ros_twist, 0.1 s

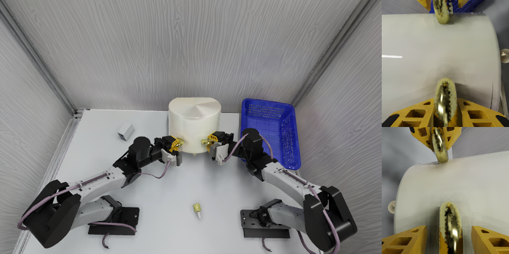R 271 -73 179, 41 85 -33, 65 -2 76, 39. L 267 64 170, 58 -76 -31, -51 -4 -86, 16. Camera -103 18 930, 51 -1 -86, 2 -100 3

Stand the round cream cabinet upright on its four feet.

right_twist: {linear: {x: 0.000, y: 0.000, z: 0.000}, angular: {x: 0.00, y: 0.00, z: 0.00}}
right_gripper: {position: 0.034}
left_twist: {linear: {x: 0.000, y: 0.000, z: 0.000}, angular: {x: 0.00, y: 0.00, z: 0.00}}
left_gripper: {position: 0.000}
